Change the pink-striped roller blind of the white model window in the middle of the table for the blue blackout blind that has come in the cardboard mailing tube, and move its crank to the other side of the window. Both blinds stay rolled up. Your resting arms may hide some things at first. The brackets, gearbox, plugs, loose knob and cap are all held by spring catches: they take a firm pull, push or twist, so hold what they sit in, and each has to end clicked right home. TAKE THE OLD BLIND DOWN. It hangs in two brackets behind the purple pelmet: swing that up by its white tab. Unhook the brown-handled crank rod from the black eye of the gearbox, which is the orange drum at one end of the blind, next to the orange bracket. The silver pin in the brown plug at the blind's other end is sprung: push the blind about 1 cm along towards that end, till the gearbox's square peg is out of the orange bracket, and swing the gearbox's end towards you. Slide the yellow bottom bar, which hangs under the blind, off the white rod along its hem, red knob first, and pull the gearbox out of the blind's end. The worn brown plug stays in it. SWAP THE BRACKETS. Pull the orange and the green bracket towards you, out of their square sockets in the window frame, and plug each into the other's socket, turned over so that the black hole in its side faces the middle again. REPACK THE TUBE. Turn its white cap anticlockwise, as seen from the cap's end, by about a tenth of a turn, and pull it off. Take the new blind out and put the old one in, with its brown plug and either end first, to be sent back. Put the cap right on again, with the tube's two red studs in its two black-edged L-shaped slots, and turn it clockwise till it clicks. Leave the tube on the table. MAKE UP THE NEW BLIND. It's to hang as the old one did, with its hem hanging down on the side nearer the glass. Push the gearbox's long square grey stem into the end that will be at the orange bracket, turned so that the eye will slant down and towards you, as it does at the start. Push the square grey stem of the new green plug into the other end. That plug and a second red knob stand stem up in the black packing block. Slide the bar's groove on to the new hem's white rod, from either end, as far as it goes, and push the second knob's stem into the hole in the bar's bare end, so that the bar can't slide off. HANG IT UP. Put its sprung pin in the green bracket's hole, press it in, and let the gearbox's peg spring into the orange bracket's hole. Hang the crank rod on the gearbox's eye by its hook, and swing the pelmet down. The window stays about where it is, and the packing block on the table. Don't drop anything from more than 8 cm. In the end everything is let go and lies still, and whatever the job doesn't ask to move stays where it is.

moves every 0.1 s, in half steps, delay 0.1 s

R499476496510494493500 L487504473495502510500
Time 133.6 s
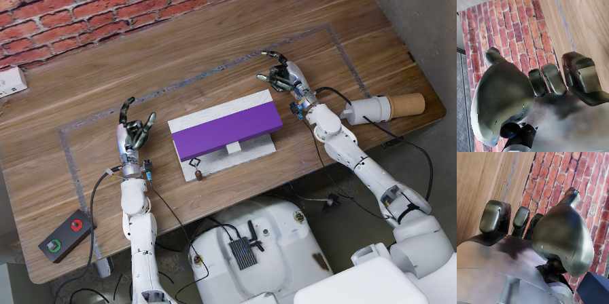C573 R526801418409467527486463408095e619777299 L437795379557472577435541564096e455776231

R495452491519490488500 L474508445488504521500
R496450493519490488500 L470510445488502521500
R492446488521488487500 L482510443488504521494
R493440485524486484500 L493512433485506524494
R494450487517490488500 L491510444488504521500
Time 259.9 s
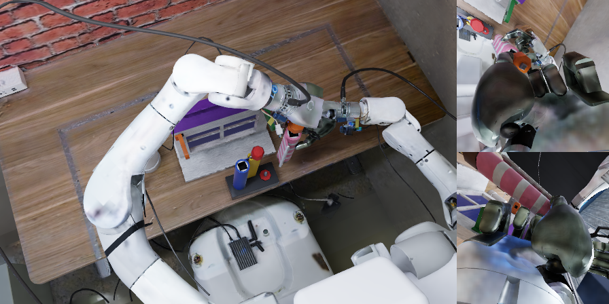C573 R541758341438482424578493438034e651759292 L539729343499599516599499514039e447693288

L436484495506488506490
L432516492503490510490
L436530489501492508490
R508488512500512500490 L443540487498492507490
R516478522500522500490 L445550484497492505490
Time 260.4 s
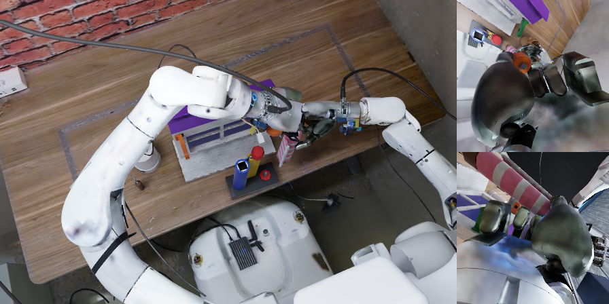C573 R541758341437482425577493437034e652759291 L525729341492598518598504521039e439692280

R521474521502522499490 L450552482495492506490
R522474522502522499490 L457556482495492504490
R523474526503524501490 L460560481496492501490
R522476522503524501490 L466560479496492499490
R526476528503524501490 L475562481497492497490
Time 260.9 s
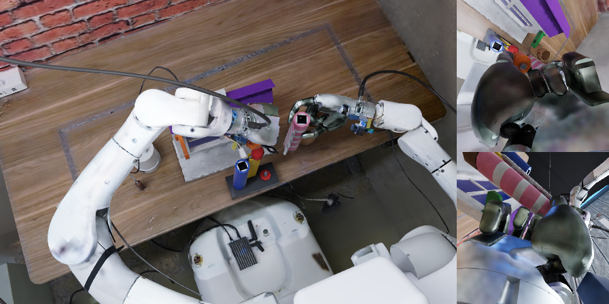C573 R546752348422482440562494422034e658755282 L514742336487598515596509527039e431699272

R529474533501524502490 L479568481496492495490
R529476533501524502490 L481566481496494495490
R533480538501524502490 L488568481498494494490
R537482545501524502490 L493570483500492494490e484562463
R537484545501522502490 L494570481499492496490e489560466
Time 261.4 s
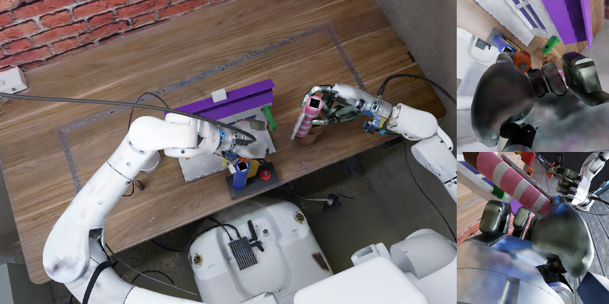C573 R554748357411481458544494410034e661754273 L510758333489599514594506533039e426709264

R537492543501522502490 L500540485
R534500540500522500490 L500512494
R527502533500520500490e507494481
R521500525502514499490
R516502518502512499490
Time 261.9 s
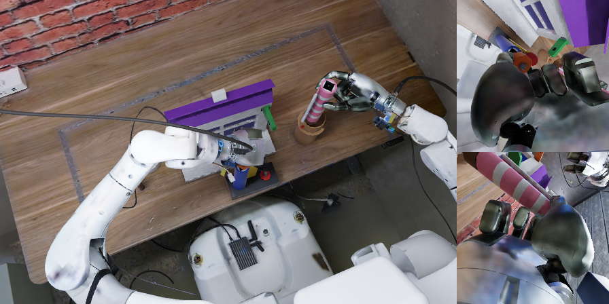C573 R562747367405480475527494404034e661755268 L509765331490599513594505535039e425716261

R514504517502512499490
R510504512500512500490
R507502510500510500490
R507500508502508499490
R507500510502508499490
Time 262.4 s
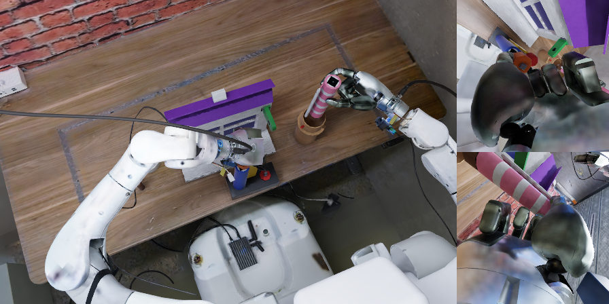C573 R565749371403481484517494402034e661755265 L509765331491599513594504535039e425716261

R509500510502508499490
R506500506500506500490
hold
R500496500
R500496500
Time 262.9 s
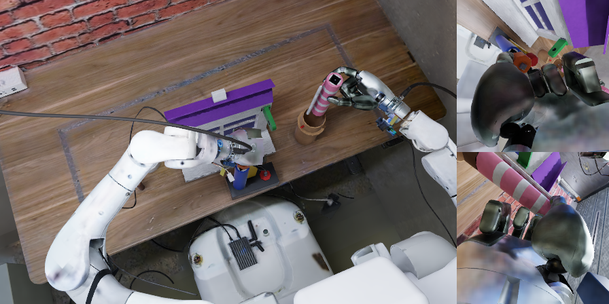C573 R566750373402481489512494401034e661755263 L509765331491599513594504535039e425716261

R500496500
R500496500
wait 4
L500506500500502500490
L499512498498506501490
L501510497
L504510499
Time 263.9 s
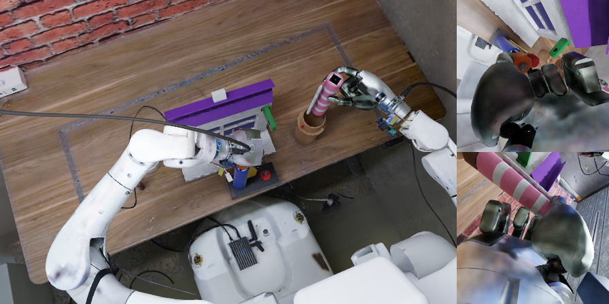C573 R566750373402481489512494401034e661755263 L509766331490599512594505533039e425717261

L504514499
L504514499
L503514497
L503514497
L503514497
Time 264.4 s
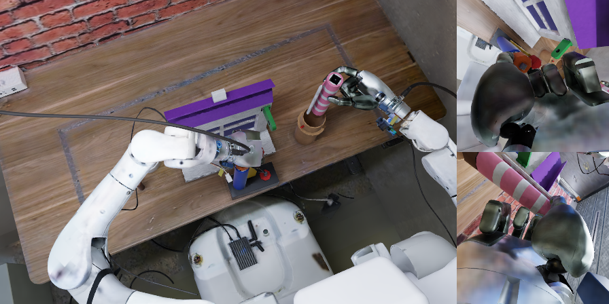C573 R566750373402481489512494401034e661755263 L508769331490599512594505533039e425718261

L503514497
L503514497
L503514497
L501514497
L501514497
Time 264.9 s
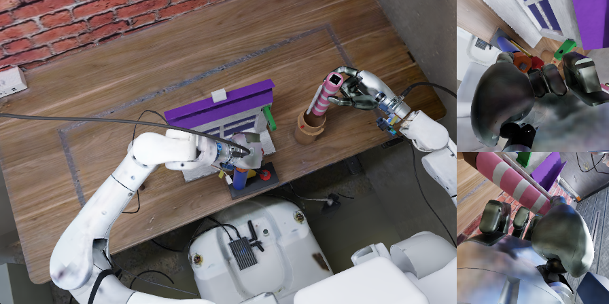C573 R566750373402481489512494401034e661755263 L509773331491599512594505533039e425720260

L501516497
L501516496
L499516496
L499514496
L494518495
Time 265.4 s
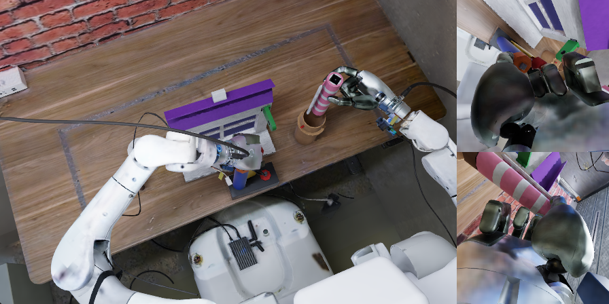C573 R566750373402481489512494401034e661755263 L509775331491599513594504533039e426722260

L492522494
L500500500500500500490
L500500500
hold
hold
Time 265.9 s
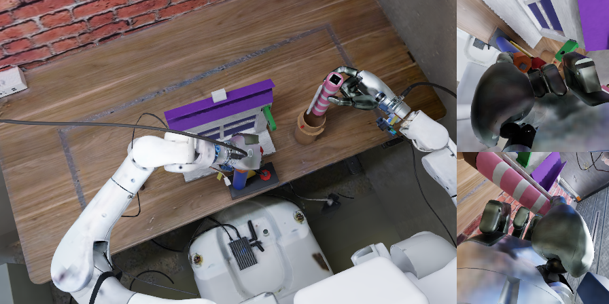C573 R566750373402481489512494401034e661755263 L509775331492599513594503533039e425722259

L497510497
L494516495
L494516495
L492522494
L489528493
L489532493
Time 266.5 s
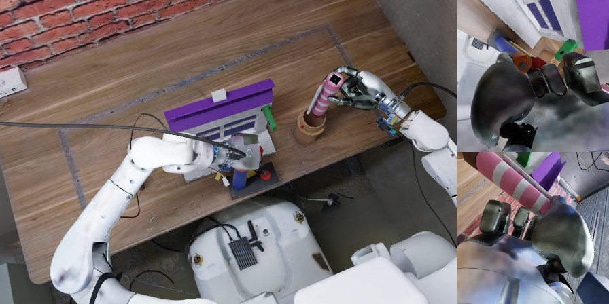C573 R566750373402481489512494401034e661755263 L508775332493599514595502533039e425723259

L489536491
L500500500500500500490
L500500500
L500504500
L500504500
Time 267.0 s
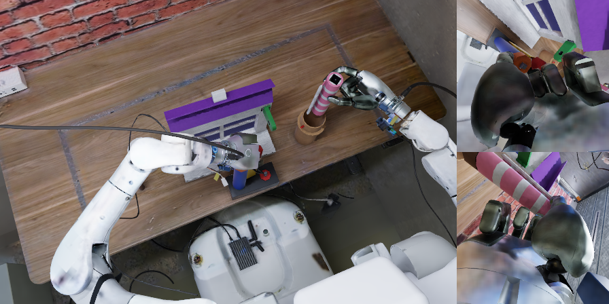C573 R566750373402481489512494401034e661755263 L508775332494599515595501533039e425723258

L499504498
L499504498
R501504502 L499504498
R504508505499502498490 L499504498
R504514505 L499504498
R503520503 L499504498
R503518501 L499504498
R500518500 L499504498
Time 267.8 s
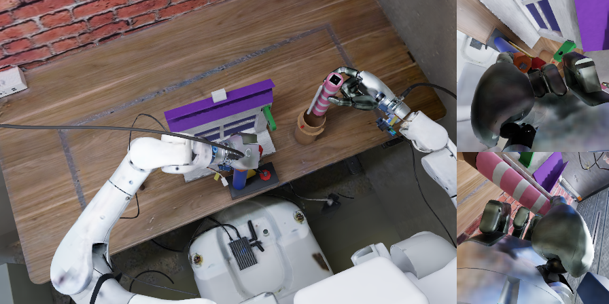C573 R567752373402482490511494401034e661755263 L508775332494599515595501533039e425723258

R500518500 L499504498
R501518502 L499504498
R501518502 L499504498
R500518500 L499504498
R500518500 L499504498
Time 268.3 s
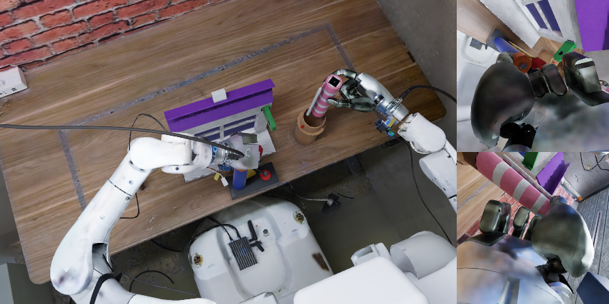C573 R567755373402482490511494401034e660756263 L508775332494599515595501533039e425723258

R500518500 L499504498
R500518500 L499504498
R500518500 L499504498
R500518500 L499504498
R503520501 L499504498
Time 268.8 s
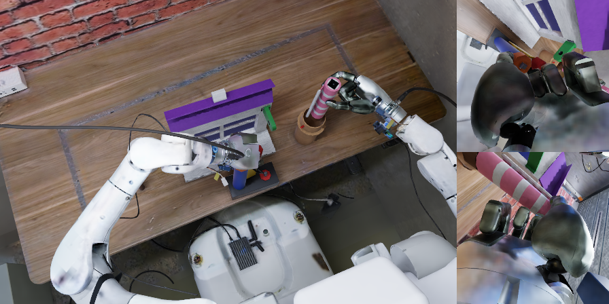C573 R567758373402482490511494401034e659757263 L508775332494599515595501533039e425723258

R503518501 L499504498
R503518501 L499504498
R503516501 L499504498
R505516503 L499504498
R503518501 L499504498
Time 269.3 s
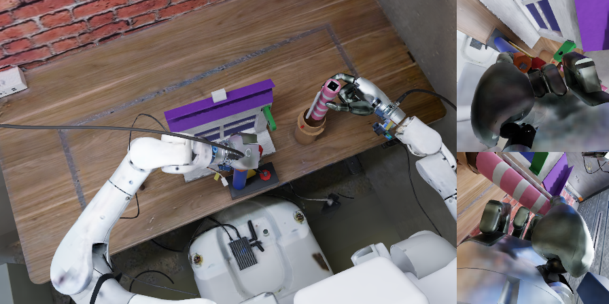C573 R568761374402481490511494401034e658758263 L508775332494599515595501533039e425723258

R501520502 L499504498
R500518500 L499504498
R500516500 L499504498
R500518500 L499504498
R500518500 L499504498
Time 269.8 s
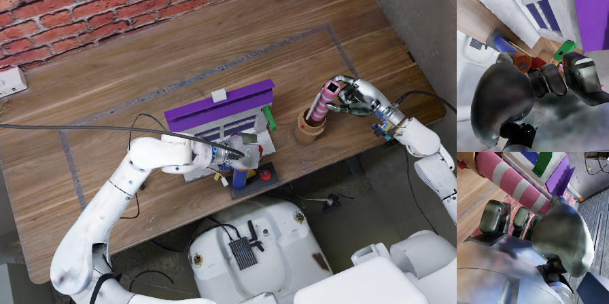C573 R568764374402482490511494401034e658759263 L508775332494599515595501533039e425723258

R500512500
R500508500 L499504498
R499506498 L499504498
R499506498 L499504498
R499504498 L499504498
R499504498 L499504498
R500504500 L499504498
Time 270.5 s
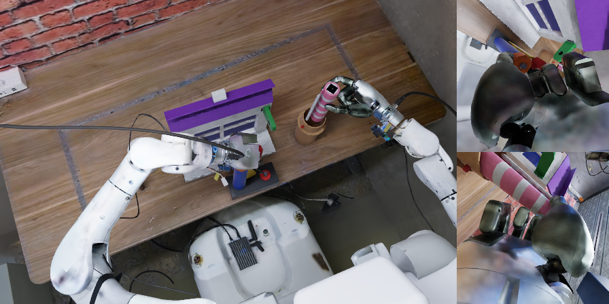C573 R568766374402482490511494401034e657760263 L508775332494599515595501533039e425723258

L499504498
L499504498
L499504498
hold
R498528501 L499504498500500500516
R498556501 L499504498500500500516
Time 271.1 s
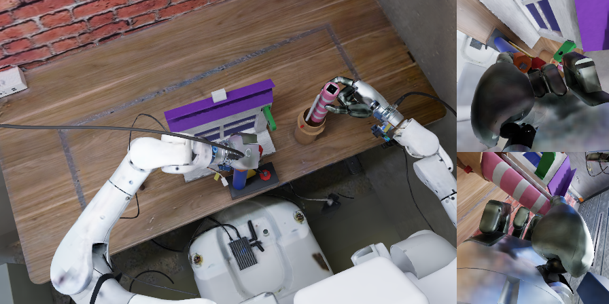C573 R568767374402482490511494401034e657761264 L508775332494599515595501533039e425723258

R499572498 L499504498500500500513
R500570500
R498568501 L501470496
R498568501 L504440492
R498542501 L500452500
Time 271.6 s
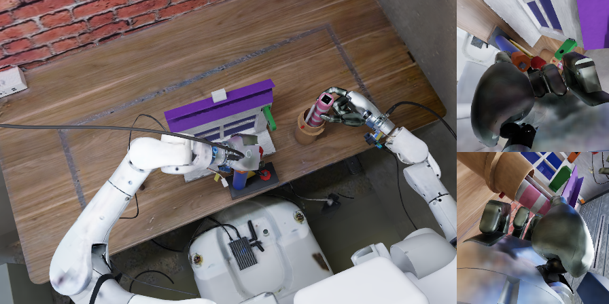C573 R568784374402482490511494401034e651766265 L509773330495599514595501532049e425722257

R499526503 L481458500500492500500
R499520503 L465448494497484497500
R500520500 L465452501499484498500
R500516500 L451474503497484499500
R500514500 L435492502494482495500
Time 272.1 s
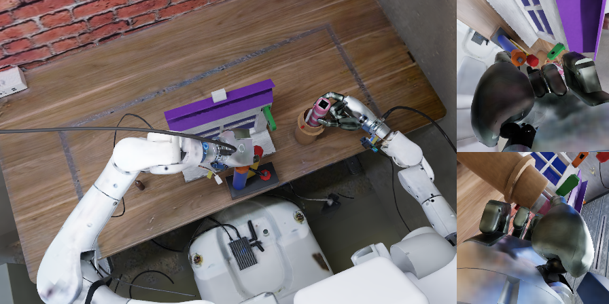C573 R568791374402482490511494401034e648770267 L503762329496599511591500541049e422715253

R500516500 L422498504494478494500
R500510500501500502530 L424504505493478492496
R498502501501500502530 L425510507494478494500
R498500501500500500520 L425512507494478494500
L455506504496488495500
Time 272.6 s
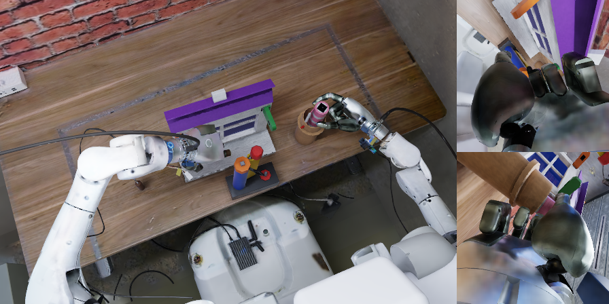C573 R568793374402481490511494401056e646771267 L485763330499600505583498556048e419714242

L456508506498488494500
L444512509496484493500
L424518512494478494500e500514479
L456510508497486497500e500516487
R521504502 L456512508497486497500
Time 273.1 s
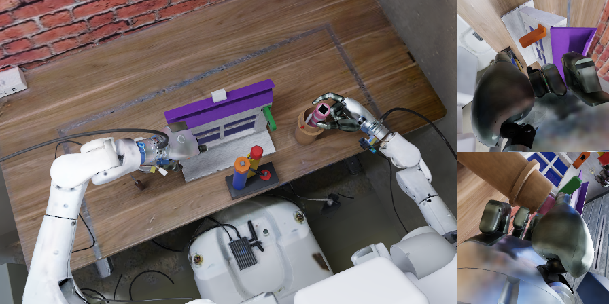C573 R568793374402481490511494401057e646771267 L471766332503600501574497567048e419715237

R542508506 L445514513496482495500
R556510510 L428522517496478495500
R536506507 L457514510499486496500
R529512505502502493509 L459516511497486497493
R531522505505502488509 L447520519497480497493
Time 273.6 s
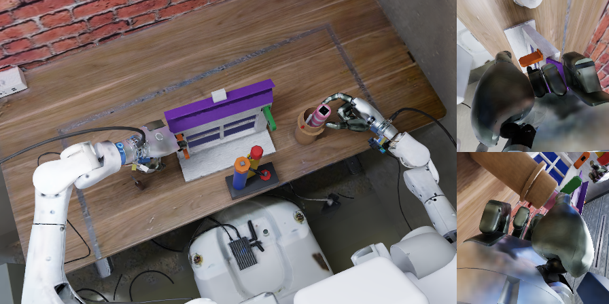C573 R576795374402482490511494401059e647770268 L459770334507600499564496577046e419716235

R539530504504502486500 L434526523497476497500
R524520503501502491500 L462518512497486499500
R511528501504502486523 L462522514498484501500
R504548499506504479523 L453530523501478502500e503520495
R504554499505504477511 L443536525499474503500e503524495
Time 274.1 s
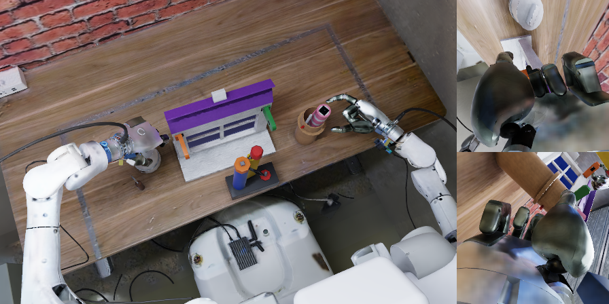C573 R580802375401495491509497401082e649769269 L447775339507600499551498586041e419718234

R508554498507504475507 L452542528499476504500
R510550497507504475506 L460544534502476506500
R508542498505504477500 L472540530502480506500
R504522501503504489500 L486522517501488504500
R503504501 L494518514501490502500
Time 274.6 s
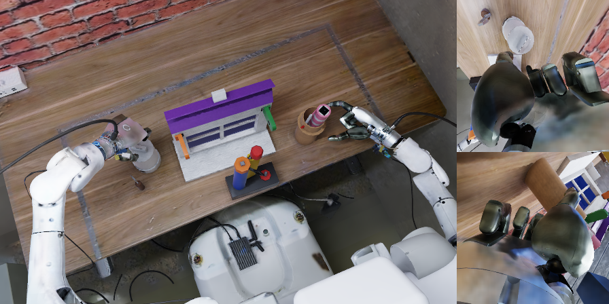C573 R582815374402516494506500400093e650768267 L435785346502600500532500595041e419722233

L493522517501490502500
L493524517501490502500
L498522513500492500500
L499516511500494500500e505522503
L499514511e505522503
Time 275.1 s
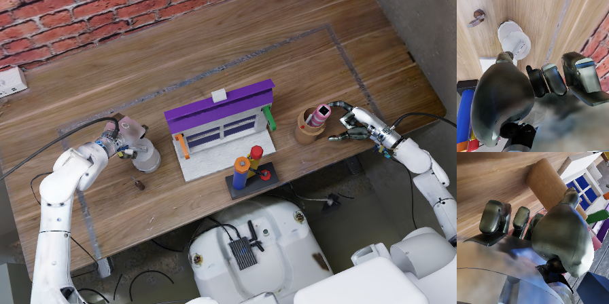C573 R582815374402517495505500400093e650768266 L432790349500600500524500597041e420724233

L499510511502494499500
L497510509502494499500
L496510508500496500500
L496508508500496500500
L500504506
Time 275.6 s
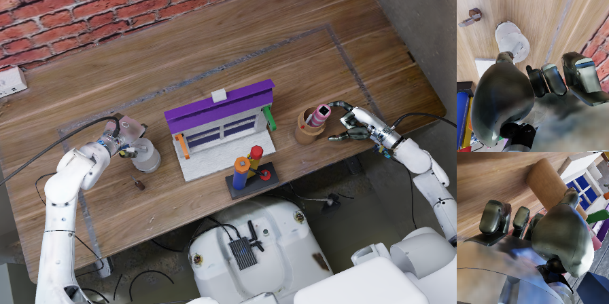C573 R582815374402517495505500400093e650768266 L431794351500600500519500598041e421727233

hold
hold
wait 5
R485502499499498498500 L500514500
R470506497499496498500 L500528500
R460506494500494500500 L502538499
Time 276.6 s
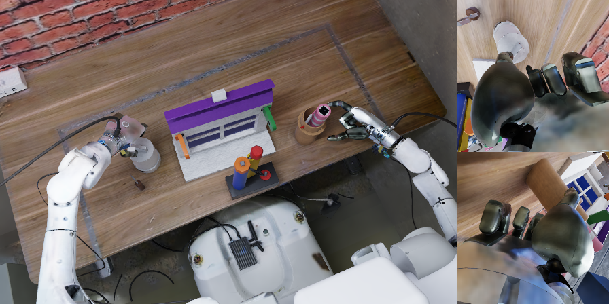C573 R580816374402518495505500400093e650768266 L431795351500600500519500598041e421728234

R459506496 L502540499
R474502498 L502524499
R478502497501496502500 L500520500
R476504497 L499520503
R476506497500496500500 L500524500
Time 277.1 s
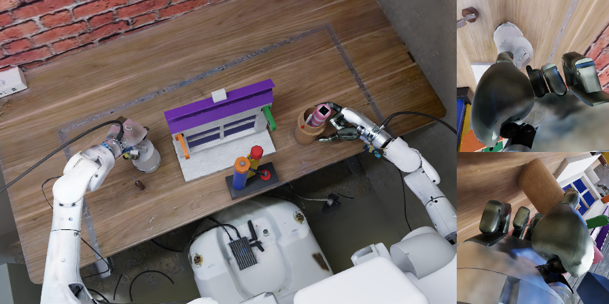C573 R573817374402517492508500400093e648770268 L431802352500600500519500598041e421731234

R484504497 L501516497
R487502500 L499506498e503512495
R485504499 Le503510495
R482502497500498500500
R482502497
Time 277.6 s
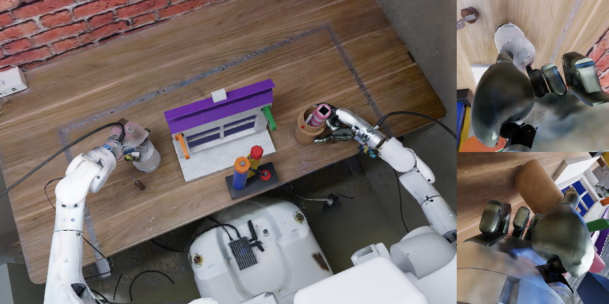C573 R570818373402518491510500400093e646771268 L432805351500600500519500598041e422733235

R483502499500496500500
R487500498
R495500497500498500460 L500498500501500502460
R499502498500500500460 L500498500501500502460
R499502498500500500460 L500500500500500500494
